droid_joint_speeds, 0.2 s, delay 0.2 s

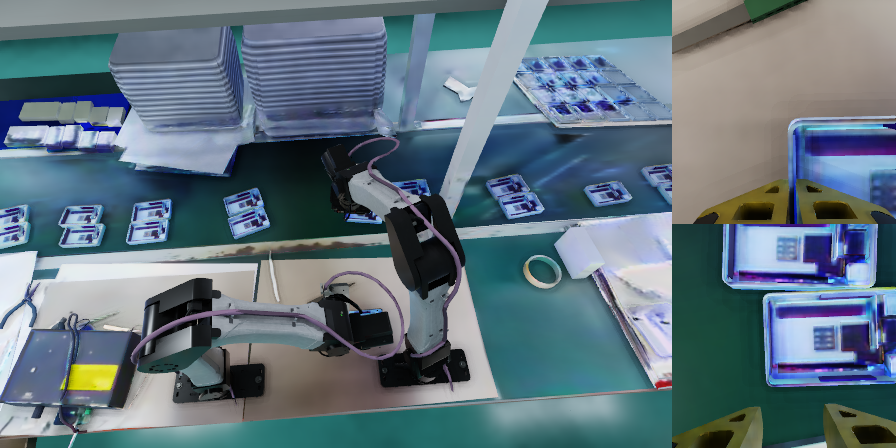R joints 22 108 79 -39 12 28, 411 -101 79, 41 -6 -91, -15 -99 0, 27. L joints -84 94 56 -49 -23 -83, 94 -44 53, 40 -2 -92, 0 -100 2, 2. Camera -152 -45 878, 54 -1 -84, -6 -100 -3

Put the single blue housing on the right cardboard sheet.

[-0.01, -0.01, -0.02, 0.00, 0.00, 0.00, 0.72, 0.00, 0.00, 0.01, 0.00, 0.01, 0.00, 1.00]
